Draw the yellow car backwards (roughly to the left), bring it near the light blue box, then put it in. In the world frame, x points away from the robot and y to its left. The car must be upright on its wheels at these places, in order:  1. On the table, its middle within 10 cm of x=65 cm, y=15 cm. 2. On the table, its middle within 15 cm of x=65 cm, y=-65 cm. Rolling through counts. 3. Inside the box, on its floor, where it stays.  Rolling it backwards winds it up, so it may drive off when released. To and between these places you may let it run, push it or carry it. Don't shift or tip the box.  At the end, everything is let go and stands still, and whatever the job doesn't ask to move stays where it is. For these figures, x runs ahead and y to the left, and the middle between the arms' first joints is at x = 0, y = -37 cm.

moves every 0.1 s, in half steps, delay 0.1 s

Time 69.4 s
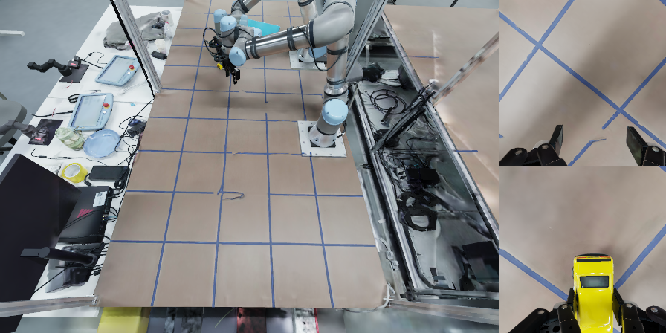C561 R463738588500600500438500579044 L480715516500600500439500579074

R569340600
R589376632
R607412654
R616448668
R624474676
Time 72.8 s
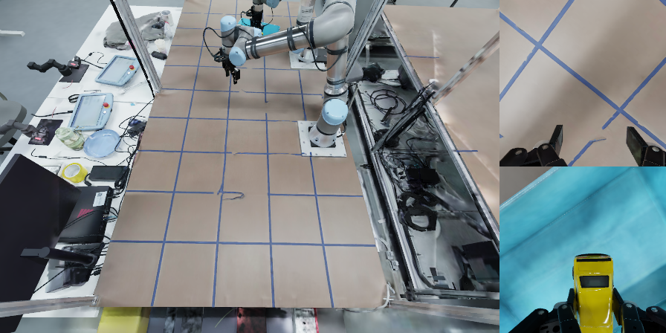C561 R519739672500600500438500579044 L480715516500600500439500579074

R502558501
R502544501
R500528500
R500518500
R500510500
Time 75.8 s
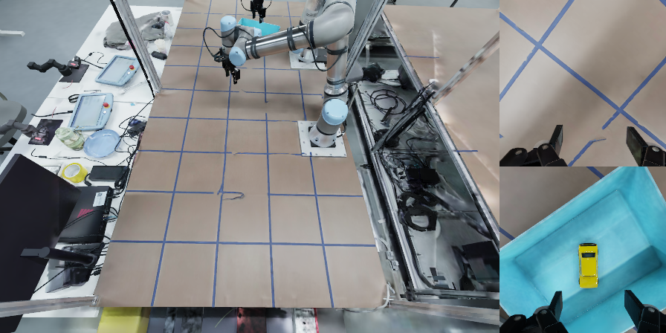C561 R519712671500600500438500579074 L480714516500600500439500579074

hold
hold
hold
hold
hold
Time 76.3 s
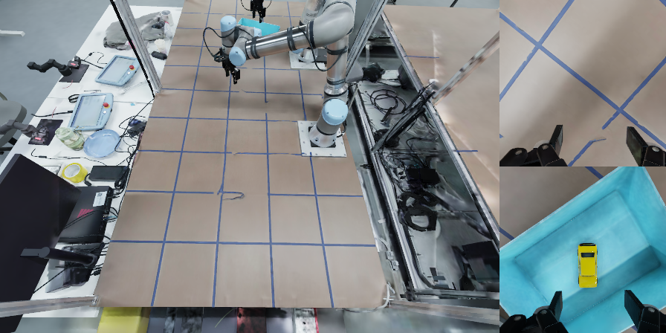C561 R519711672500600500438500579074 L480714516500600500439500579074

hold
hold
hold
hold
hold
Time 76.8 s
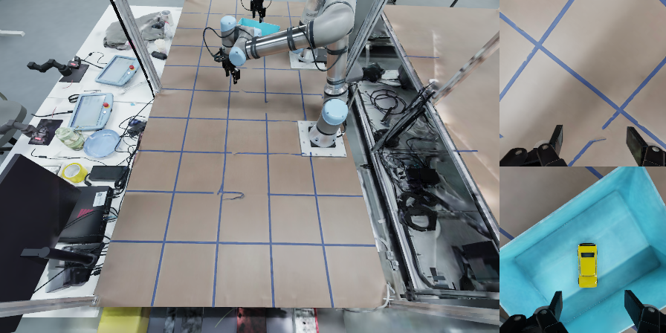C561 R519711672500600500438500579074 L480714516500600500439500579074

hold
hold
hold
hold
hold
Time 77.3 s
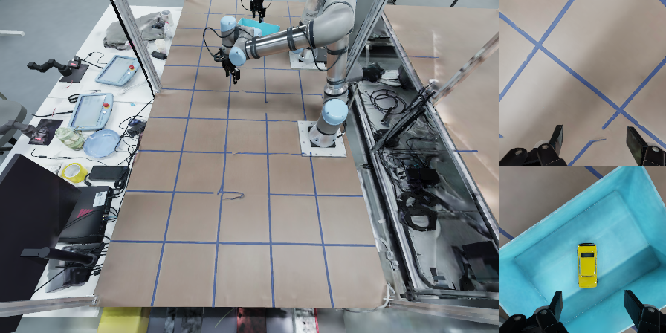C561 R519711672500600500438500579074 L480714516500600500439500579074

done
